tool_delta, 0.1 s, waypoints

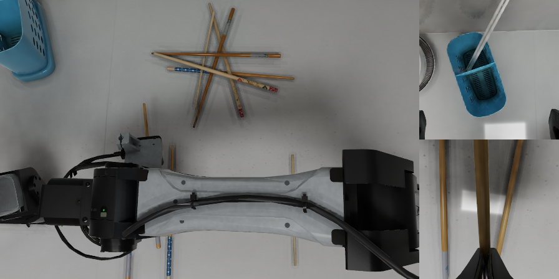R -96 638 7, -1 100 1, 99 1 13, 7. L -341 417 286, 3 89 45, 100 -1 -4, 98. Camera 712, -1 98 18, 100 1 0

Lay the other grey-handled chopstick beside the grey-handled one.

R459468507498499512496 L500500500
